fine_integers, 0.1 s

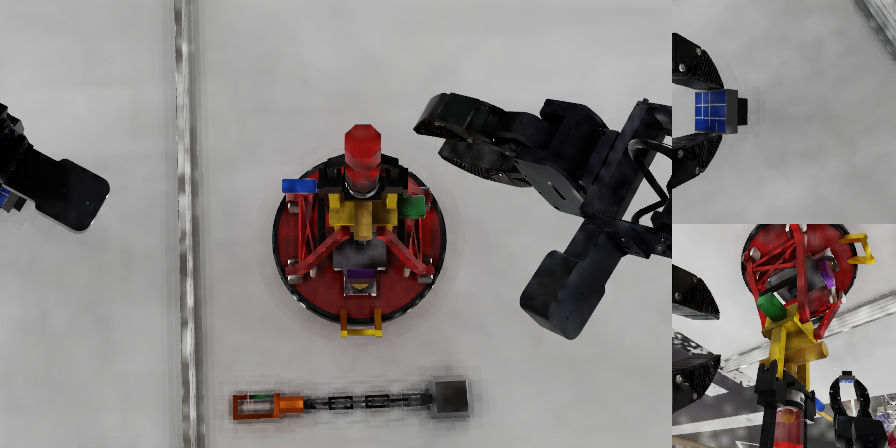R 499 -105 211, 45 63 -63, 33 54 77, 32. L 535 318 68, 10 16 -98, -85 53 0, 39. Camera 203 11 1071, 25 -2 -97, -8 -100 0
49862,-10474,21116,7418,25068,11709,3232,53493,31835,6800,-14379,26009,1392,3929

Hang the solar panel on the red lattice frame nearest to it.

49846,-10469,21106,7423,25068,11699,3259,53502,31649,6992,-14429,26002,1330,0
